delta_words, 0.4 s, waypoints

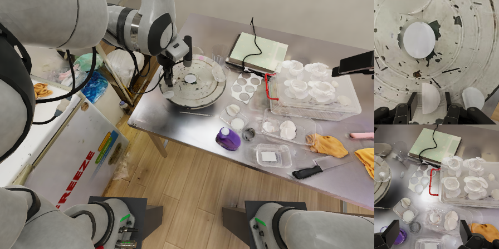R 381 303 266, 0 87 49, 100 4 -6, 89. L -81 562 471, 0 100 -1, 2 -1 -100, 45. Camera 701, -1 91 42, 100 1 0

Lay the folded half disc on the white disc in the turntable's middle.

L left 2 down 6 tipaway 0 close 1
